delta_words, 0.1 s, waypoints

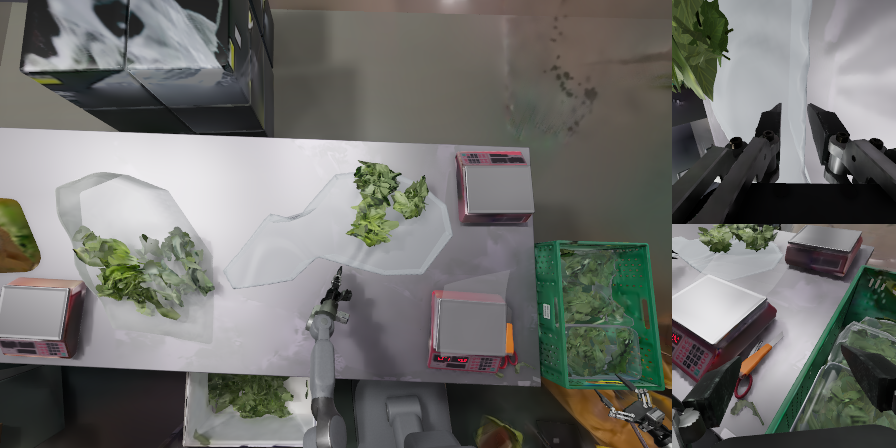R 929 1152 -401, -45 56 70, 83 -3 56, 88. L 14 1408 -18, 25 64 72, -21 77 -61, 23. Camera 1458, 0 99 13, 100 0 0

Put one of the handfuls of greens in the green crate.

L left 22 down 11 away 4 ccw 1 open 1
